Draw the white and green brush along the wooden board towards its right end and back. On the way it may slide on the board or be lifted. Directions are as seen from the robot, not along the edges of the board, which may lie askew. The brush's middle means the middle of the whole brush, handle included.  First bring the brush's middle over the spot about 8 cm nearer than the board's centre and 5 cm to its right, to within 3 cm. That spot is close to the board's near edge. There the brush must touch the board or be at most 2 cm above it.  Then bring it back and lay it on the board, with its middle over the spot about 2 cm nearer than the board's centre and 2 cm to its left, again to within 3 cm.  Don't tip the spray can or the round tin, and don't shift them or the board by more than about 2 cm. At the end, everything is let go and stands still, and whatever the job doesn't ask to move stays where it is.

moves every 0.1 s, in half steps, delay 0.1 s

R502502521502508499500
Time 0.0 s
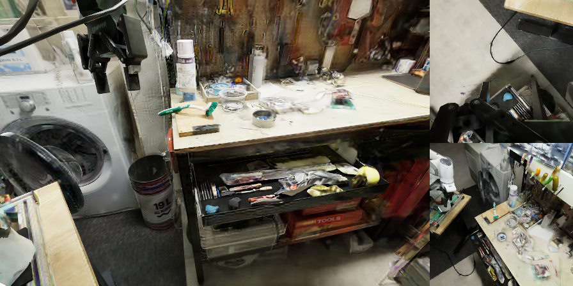C533 R457533334507595468416522550088e352460290

R505504543504516498500
R508506572507526497500
R513508594509534496500
R516508602509536496500
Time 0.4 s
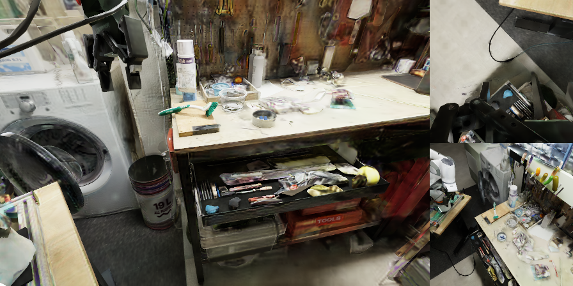C533 R457533340505595470421522558088e355459293

R518510607509538496500
R519510609509540496500
R520510606509540496500
R520512606509540496500
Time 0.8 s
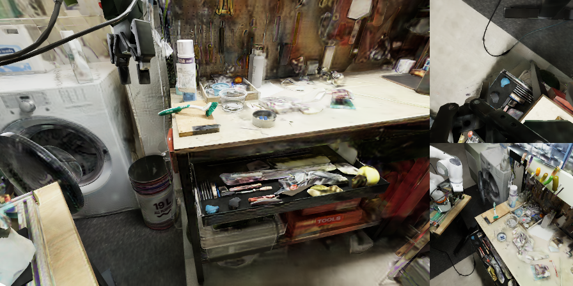C533 R458535355502596474434521572088e362457300

R518512607511540495500
R517512603511540495500
R515514604512540497500
R516514606510540498500
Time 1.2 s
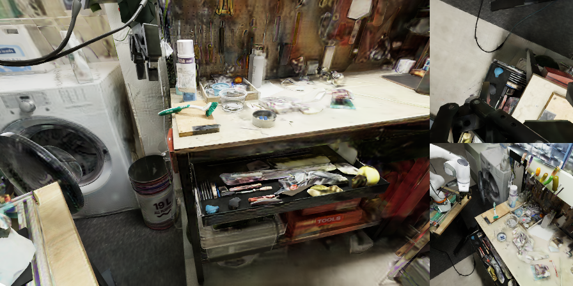C533 R460537369500598478449519584088e369456307

R517514603510540498500
R518516605509540496500
R517520608511540495500
R516520606512540497500
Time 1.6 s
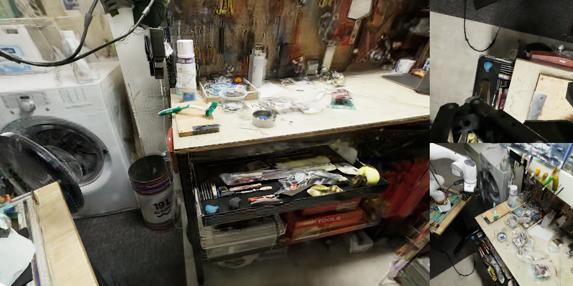C533 R462540383499598483466516593088e376456313

R513522605512540497500
R515522604510540498500
R514522602510540498500
R515526604510540498500
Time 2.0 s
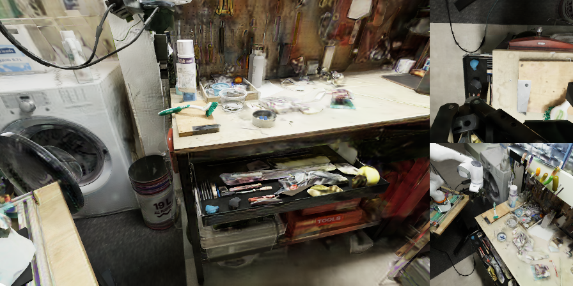C533 R464543397498599488485512598088e382457319

R513530605512540497500
R514530602512540497500
R512534597510538498500
R511532589510536498500
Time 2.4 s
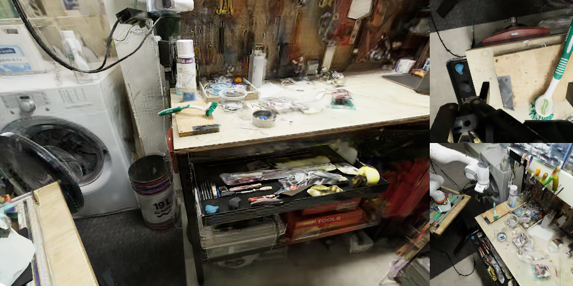C533 R466548411499600493503507600088e389459326

R509530579508532499500
R509524568508528499500
R507518553506522500500
R505514543506518500500
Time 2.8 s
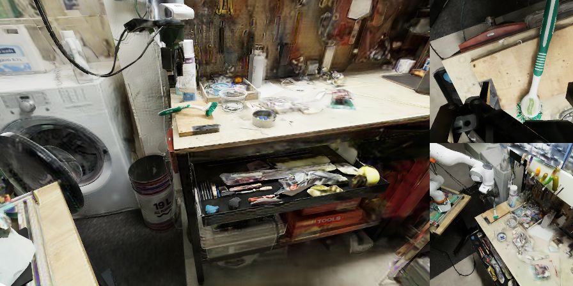C533 R467552420500600496516504599088e393461330

R505512537504516500500
R502512532504514500500
R502512530504514500500
R501512528504512500500
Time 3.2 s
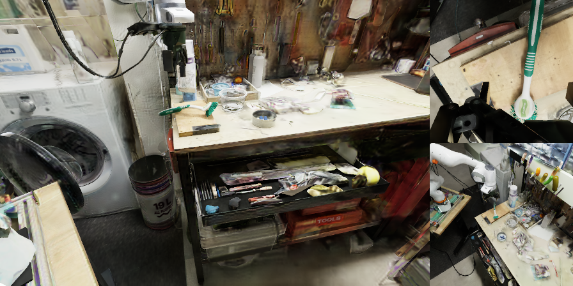C533 R468554424500600497522502597088e395463333

R500510526504512500500
R500510526504512500500
R500508522504510500500
R499504518503506501500
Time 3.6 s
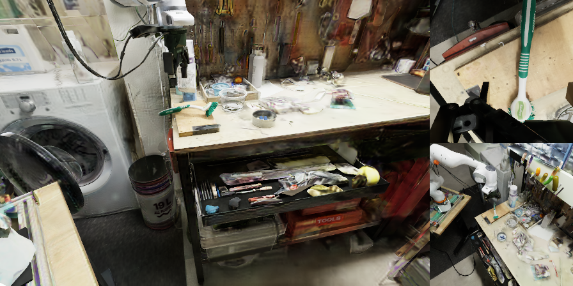C533 R468555426500600499526501597088e396463334

R499502513
R498500512
R498500510
R497500508
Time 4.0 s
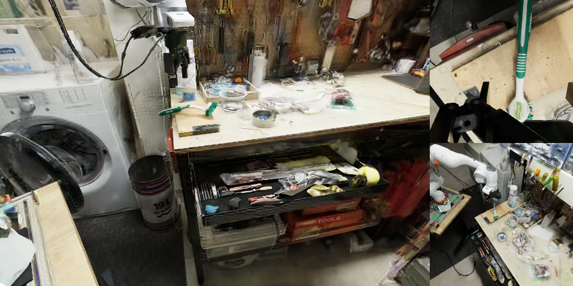C533 R468556427500600499527501596088e396464334

R496500506
R498500505
R497500503
hold
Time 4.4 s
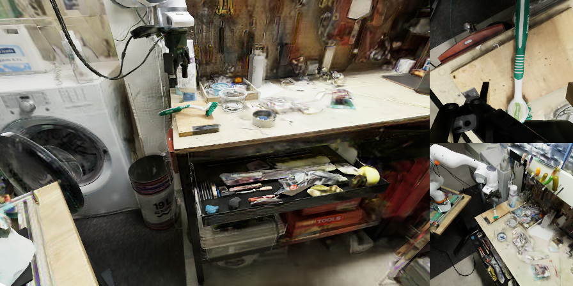C533 R468556428500600499528501596088e397464335

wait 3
R504520498
R507540497500502500500
R510568498500504500500
R512586497
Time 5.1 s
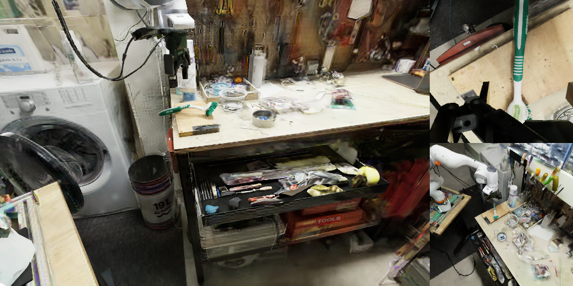C533 R468559429499600500529501596088e398465336

R512582493499504498500
R511572489499504498500
R510560487
R507548486500504496500
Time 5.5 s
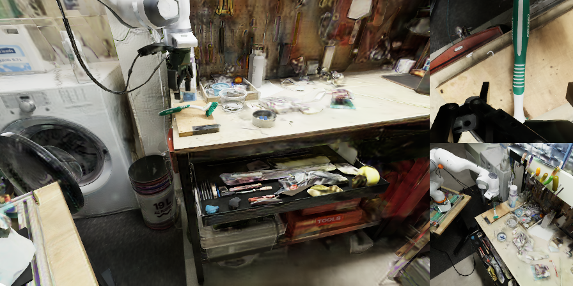C533 R469571430498600500531501595088e401467338

R507540486
R505532487
R505526487
R505518487
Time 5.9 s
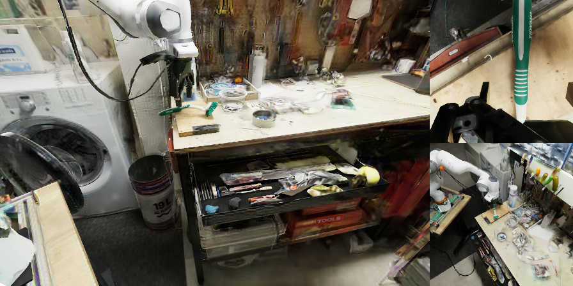C533 R469576430498600500532500595088e402468340

R505518487
R505518485
R505520485
R505522485
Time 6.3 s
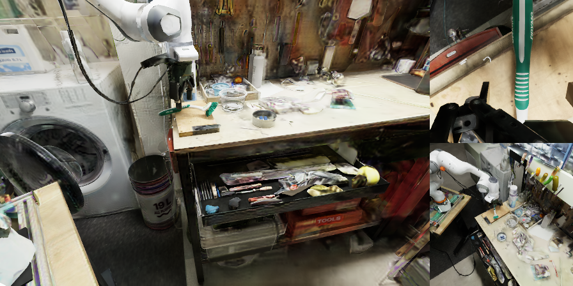C533 R469578430498600501532500595088e403469340

R505516487498500496460
R507512486498500496460
R507508486498500494460
R505504487498500494460
